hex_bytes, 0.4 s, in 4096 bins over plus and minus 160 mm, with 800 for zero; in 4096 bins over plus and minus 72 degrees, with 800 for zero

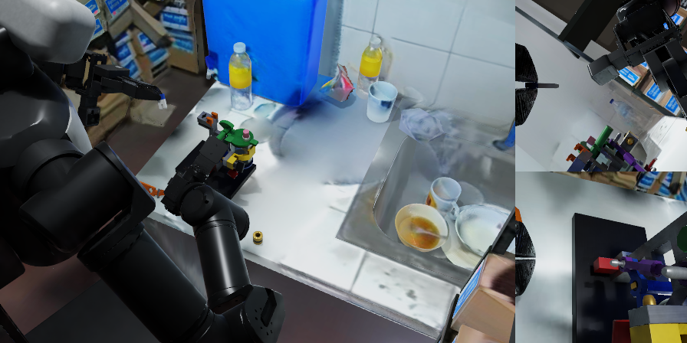R -164 1028 824, -9 78 62, 83 40 -38, 0. L -220 811 921, 85 -7 -52, 47 55 69, 4. Camera 1068, 0 76 65, 100 0 0

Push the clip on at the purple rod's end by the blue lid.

800800800800800800FFFA3399798980E8ED9E4FFF
